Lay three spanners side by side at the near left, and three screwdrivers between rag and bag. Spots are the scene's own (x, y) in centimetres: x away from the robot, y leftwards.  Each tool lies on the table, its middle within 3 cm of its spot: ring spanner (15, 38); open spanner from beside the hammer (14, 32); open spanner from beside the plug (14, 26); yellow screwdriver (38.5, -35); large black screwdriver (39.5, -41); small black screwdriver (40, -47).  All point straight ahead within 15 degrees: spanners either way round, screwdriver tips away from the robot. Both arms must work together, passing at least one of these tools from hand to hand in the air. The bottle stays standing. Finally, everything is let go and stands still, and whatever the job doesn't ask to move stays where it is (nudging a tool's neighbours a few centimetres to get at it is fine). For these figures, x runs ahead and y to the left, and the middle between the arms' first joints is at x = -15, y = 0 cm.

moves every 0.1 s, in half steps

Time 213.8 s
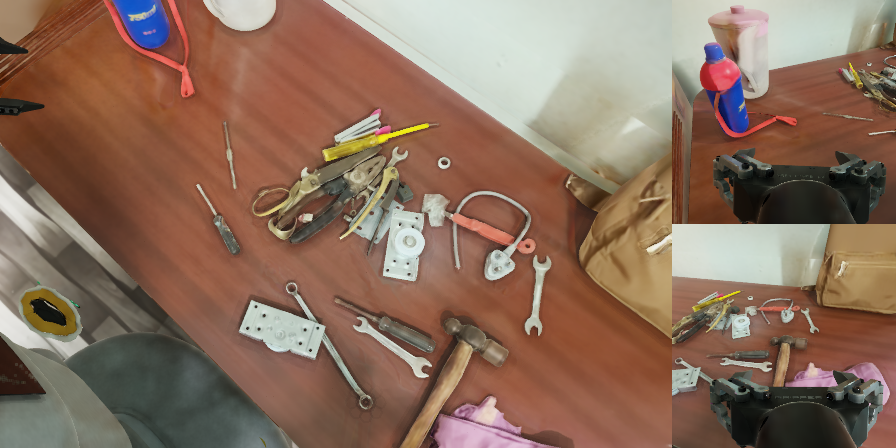C567 R535656245531562572591504458103e433612140 L392655375570563534540505409103e326626259

R489502511500496500500
R477506523498490499500
R451512553496480499460e546478467
R430516574496472499460e566478462
R412520588496464499460
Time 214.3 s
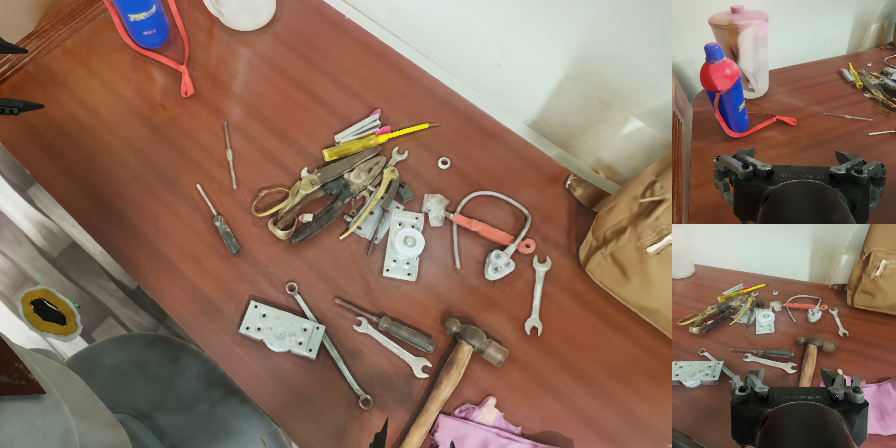C567 R524659257520564574596502473069e443611135 L392655375570563534540505409103e326626259

R411520592497464497460
R411518594496464499470
R411516594496464499482e611532509
R412516595497464497494e622538524
R411522592494464498500
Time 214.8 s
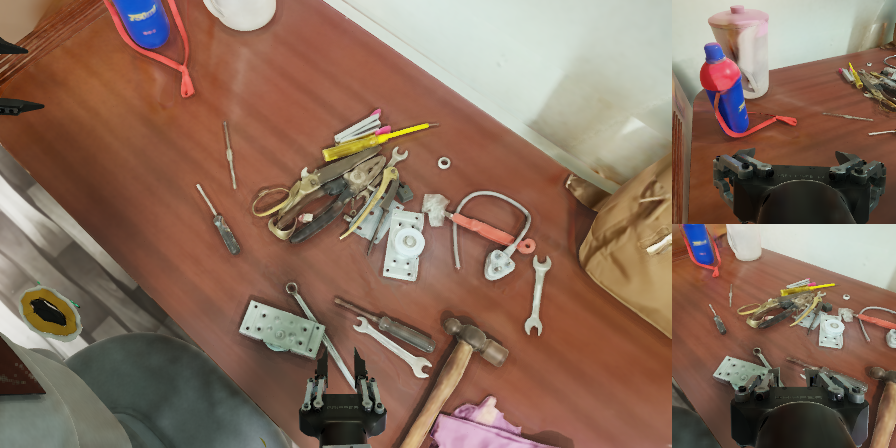C567 R503664279499567575600500502033e466617136 L392655375570563534540505409103e326626259

R413520593494464498500
R415518593497464497500
R418528583493462494500
R417528585493464494500e703468648
R423524585493466494500e661472665
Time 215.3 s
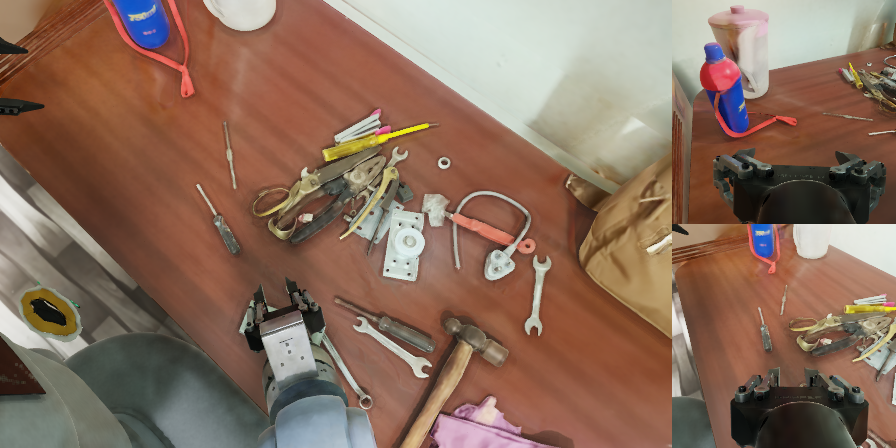C567 R477670304475570567594500535032e518615163 L392655375570563534540505409103e326626259

R425524586493464494500e621478675
R443520574496470493500
R457516559497478495500
R470514535497486497500
R483508524499492498500e521484553
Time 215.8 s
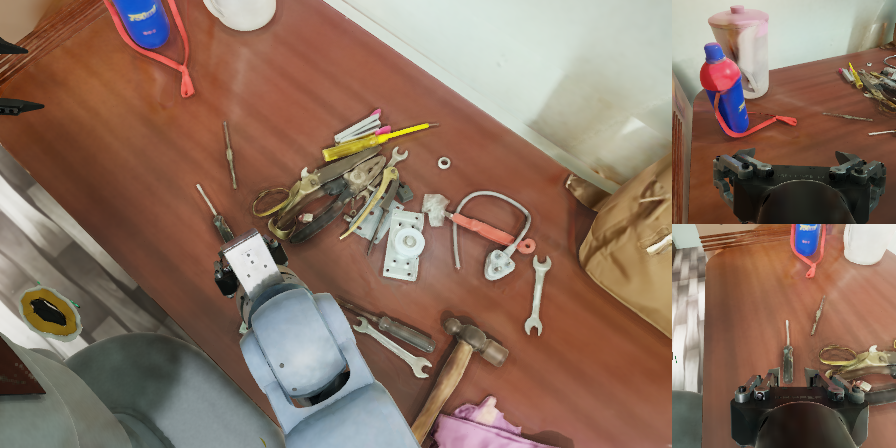C567 R463674319464573558584499554032e535613192 L392655375570563534540505409103e326626259

R495506511
R501502504
hold
hold
hold
R497504505
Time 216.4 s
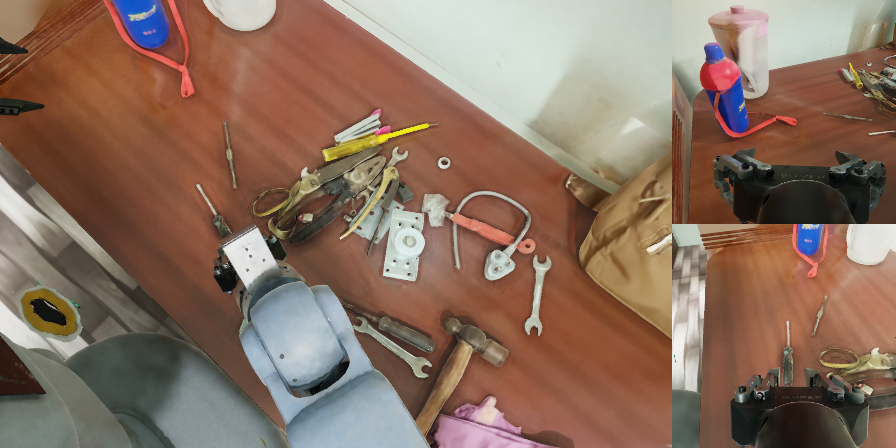C567 R463674320464573557584499554032e536612196 L392655375570563534540505409103e326626259

R491508510
R480520521e504500538
R473530530e502504552
R478536529500502500500
R481538524
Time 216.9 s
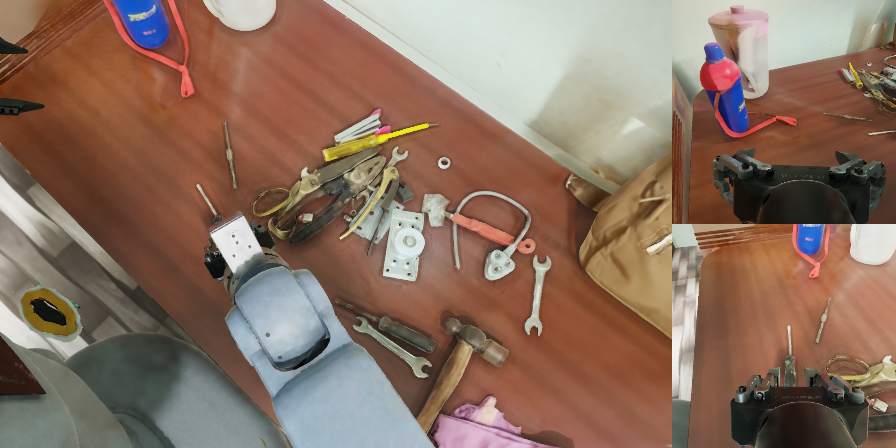C567 R458680326464573558584499554032e535614204 L392655375570563534540505409103e326626259

R489540511e503496534
R494534507e510484534
R503524505
R497514503
R499506502501500498468
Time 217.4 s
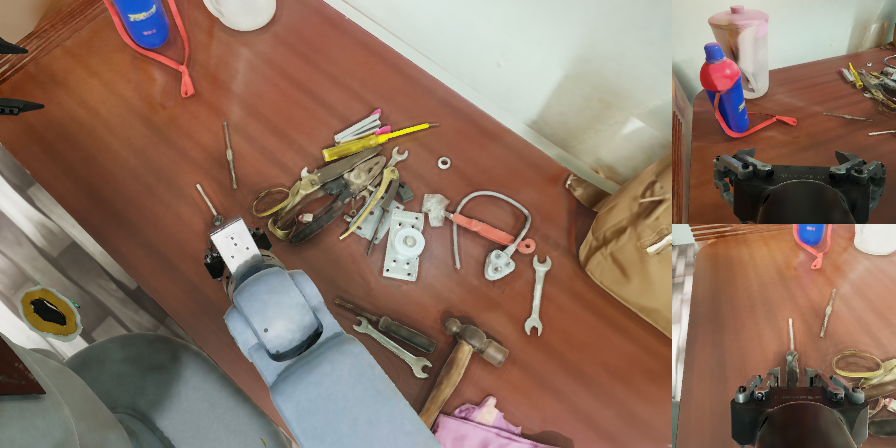C567 R456686328464573558585499553027e536613209 L392655375570563534540505409103e326626259

R499504502501500498468e515476523
R498502499498500499479e515476521
R500500500499498498485
R500498500500500500485
R498494499500500500485
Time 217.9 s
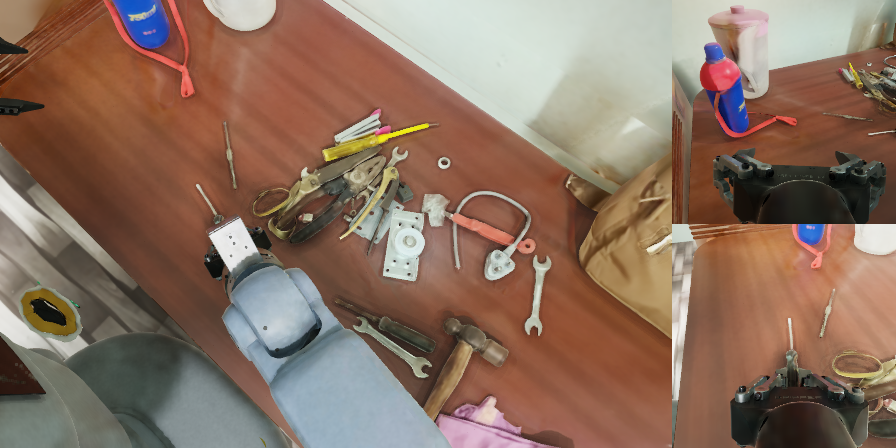C567 R456686328465574558585499553016e538610212 L392655375570563534540505409103e326626259

R499482498
R500470500e519464515
R501446502e526452519
R501430502
R499438502
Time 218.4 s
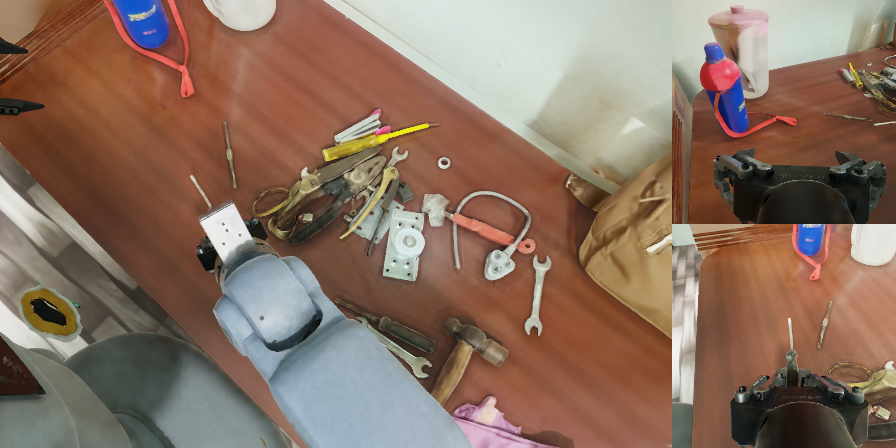C567 R456677328465574557585499553016e541604214 L392655375570563534540505409103e326626259

R499454502
R502478501e513468512
R500490500e511472513
hold
hold
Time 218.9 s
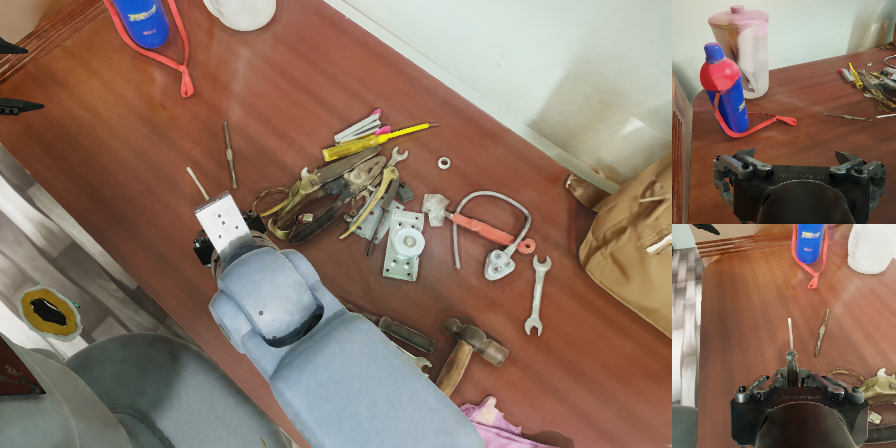C567 R457672328465574558585499553016e543599215 L392655375570563534540505409103e326626259

hold
hold
hold
R514500493500504500490
R530498487500508500490
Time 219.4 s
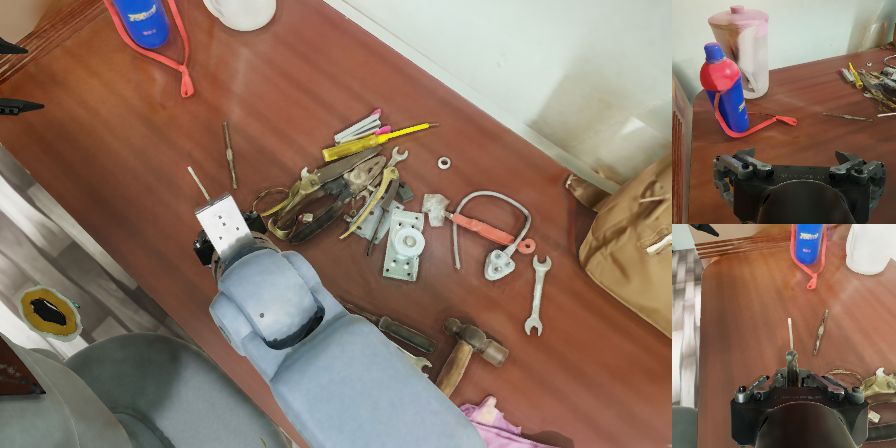C567 R458671327466573559586499552016e543598212 L392655375570563534540505409103e326626259

R570500469500518500490e517466443
R596496458500526500490e518458418
R616498446498530499490
R612496445499530502490
R616496444500532500490
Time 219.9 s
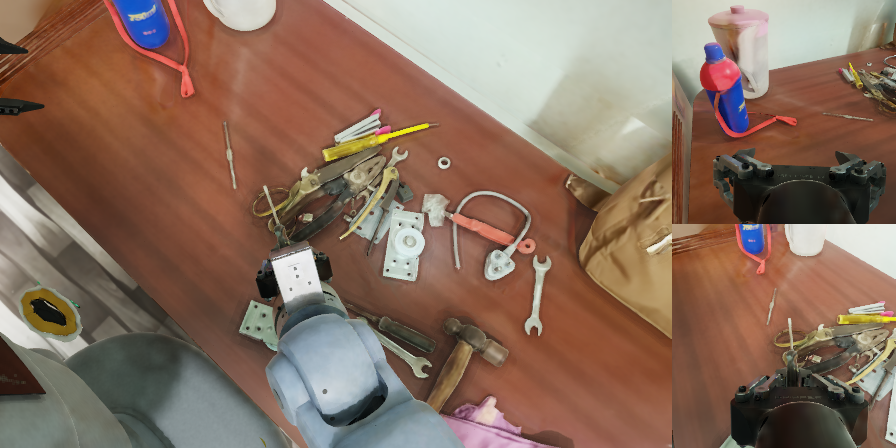C567 R485671316481573565596499529016e545589191 L392655375570563534540505409103e326626259

R616496446500532500490
R614496446500532500490
R618496445500532500490
R618496445500532500490
R618496445498532499490e470472426
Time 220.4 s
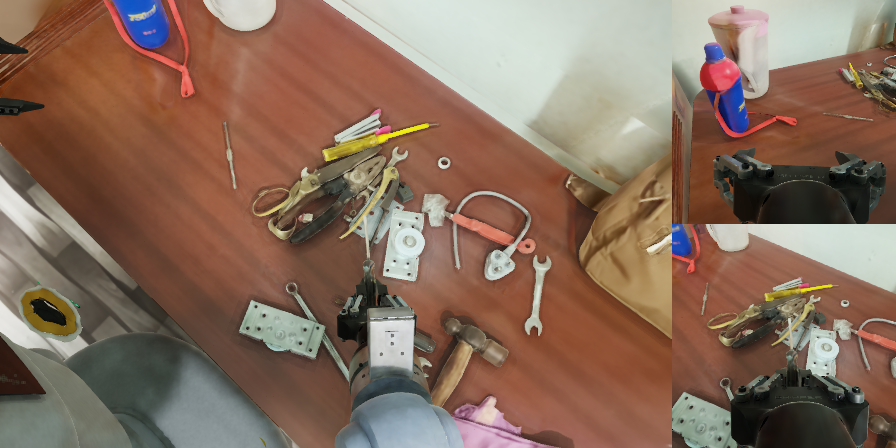C567 R516669301500573568600499500016e541579169 L392655375570563534540505409103e326626259

R620496445498532499490e470476434
R623498444500532500490
R623498444501532498490
R623498444499532498490
R623500444498532499490
